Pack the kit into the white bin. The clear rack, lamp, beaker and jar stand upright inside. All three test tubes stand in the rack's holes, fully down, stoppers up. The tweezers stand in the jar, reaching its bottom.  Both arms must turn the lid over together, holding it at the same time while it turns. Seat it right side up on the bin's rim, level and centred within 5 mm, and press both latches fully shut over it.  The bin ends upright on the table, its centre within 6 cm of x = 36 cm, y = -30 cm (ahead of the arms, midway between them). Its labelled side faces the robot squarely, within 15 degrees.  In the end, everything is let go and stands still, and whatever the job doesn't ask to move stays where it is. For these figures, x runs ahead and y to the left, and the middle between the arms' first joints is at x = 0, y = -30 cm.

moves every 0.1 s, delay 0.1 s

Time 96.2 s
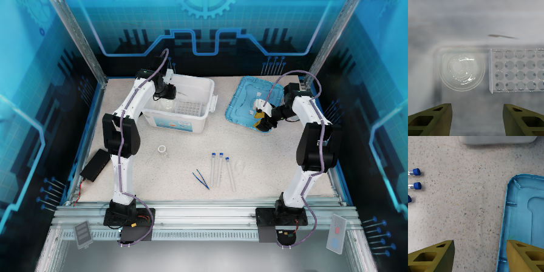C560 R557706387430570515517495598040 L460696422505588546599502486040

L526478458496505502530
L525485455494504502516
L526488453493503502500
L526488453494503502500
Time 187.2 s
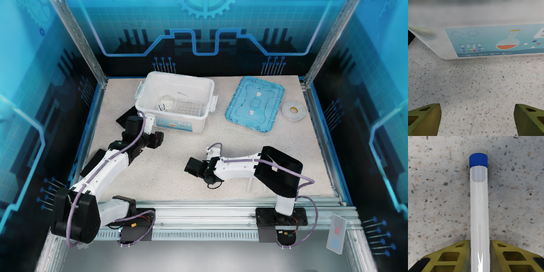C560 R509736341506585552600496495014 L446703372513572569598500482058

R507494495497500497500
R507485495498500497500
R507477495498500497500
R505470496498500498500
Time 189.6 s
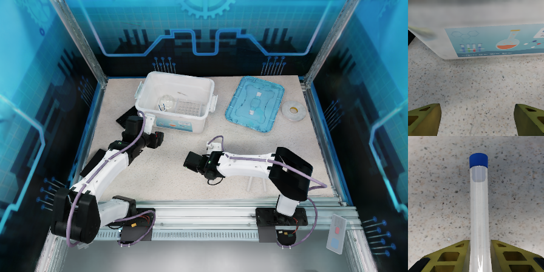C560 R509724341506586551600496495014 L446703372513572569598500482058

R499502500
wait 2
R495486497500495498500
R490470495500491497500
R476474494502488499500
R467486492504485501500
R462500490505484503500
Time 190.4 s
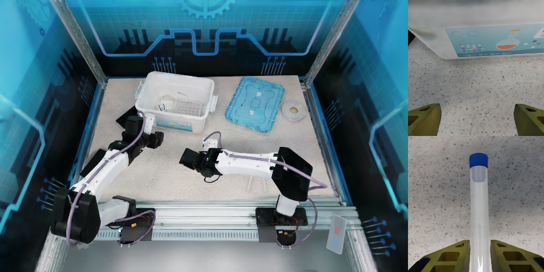C560 R503717341502585553600499499014 L446703372513572569598500482058

R470506494504488502500
R465511495504488503500
R459513493504487503500
R452516490504485503500
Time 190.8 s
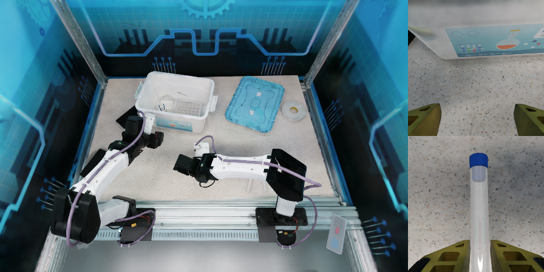C560 R496720339496583555600499510014 L446703372513572569598500482058

R458513491503486503500
R459514492502485501500
R458514492500483499500
R456516491499482498500
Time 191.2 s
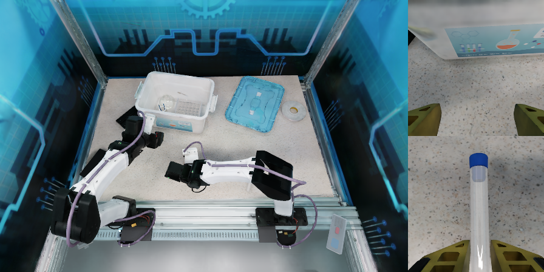C560 R485725336490582556598498521014 L446703372513572569598500482058

R455520489499482496500
R455523489499483494500
R460521490498486495500
R462521489498487494500
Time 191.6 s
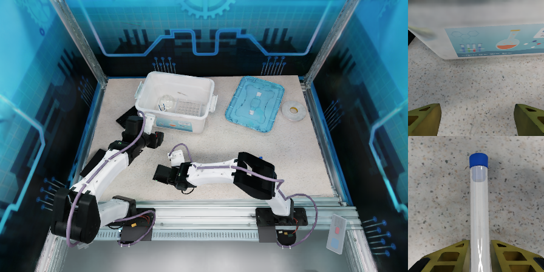C560 R472730336486582556594493534014 L446703372513572569598500482058

R463520489498488494500
R463520488498489493500
R463521486498489494500
R463519486497489494500
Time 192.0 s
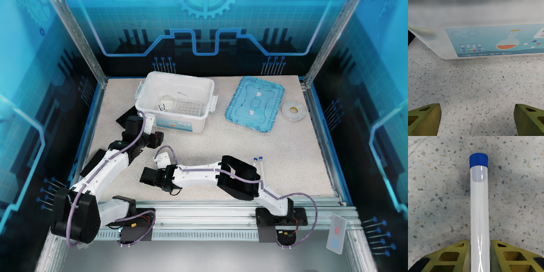C560 R459734336484582555591491541014 L446703372513572569598500482058

R473517487497491495500
R479515487496492495500
R485513486495492496500
R484509486494492497500
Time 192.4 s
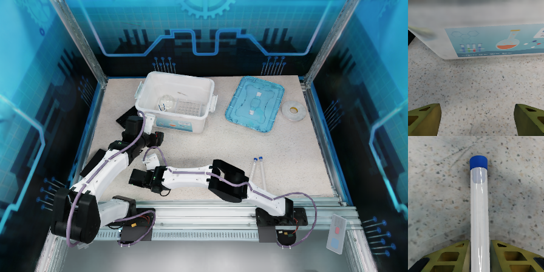C560 R449735335482581555589490545014 L446703372513572569598500482058

R485506485493491497500
R486501484492491499500
R487497483491490500500
R488496485491491502500
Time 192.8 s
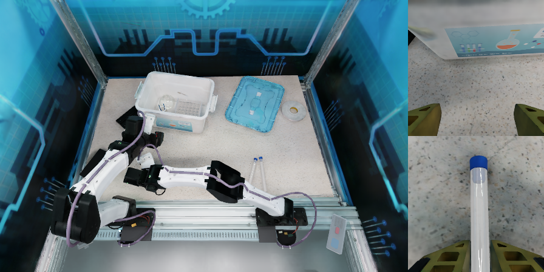C560 R444733335479582552587492548014 L446703372513572569598500482058

R488493489491491504500
R491500492494494504500
R493503494496495504500
R493503496497496504500
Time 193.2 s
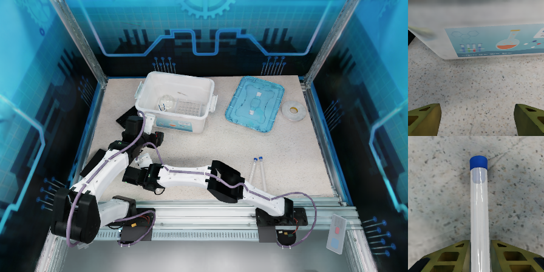C560 R443732333476584548585495552014 L446703372513572569598500482058

R496506496497497502500
R498507496497497501500
R499507496497497501500
R500509495497497500500
R500510495497497500500
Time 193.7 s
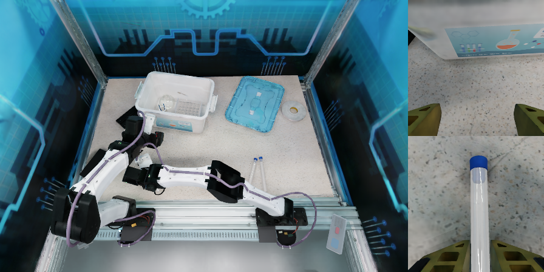C560 R442733333475584548585496552014 L446703372513572569598500482058

R500509495497497500500
R500509495497497500500
R500508495497497500500
R500508495497497500500
R500508495497497500514
R499506496497497500513
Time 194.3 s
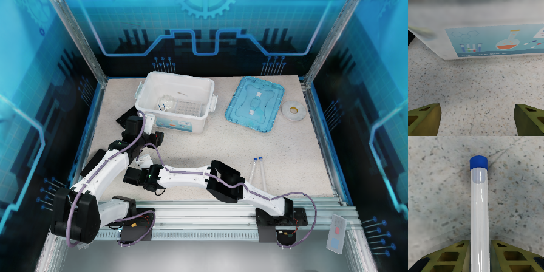C560 R443734333476585548585495552016 L446703372513572569598500482058

R498502497498497501509
R498500498
hold
R502500499
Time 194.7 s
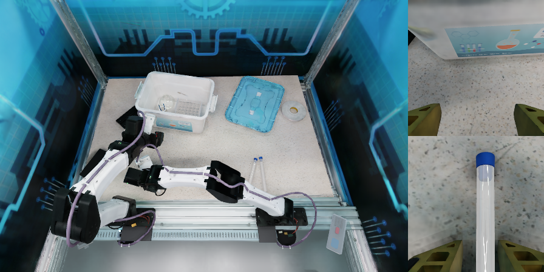C560 R442736332474585546584497554026 L446703372513572569598500482058

R502500499
R502500499
R503499500
R503499500
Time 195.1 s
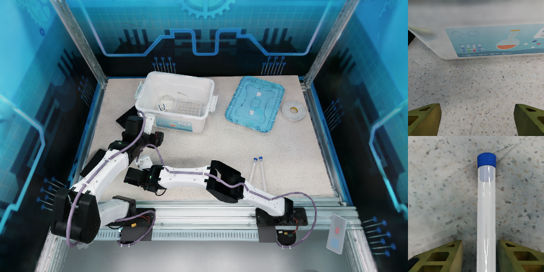C560 R442736332474585546584497554026 L446703372513572569598500482058

R503500500
R502500499
R502500499
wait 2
L498499498496502501500
L496497496493504502500
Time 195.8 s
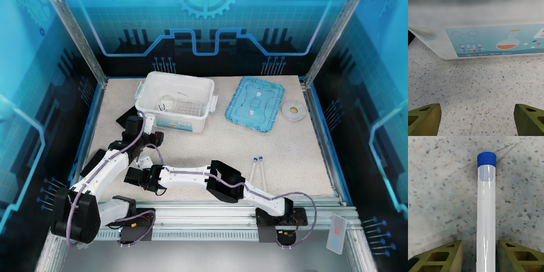C560 R442736332473585545584497555026 L446703372513572568598500482058

R504501499499501498500 L495488500492504502500
R507502498499501496500 L492481507494503501500
R509488499500502496500 L492482510495501501500
R511475501501503496500 L493485509496501500500
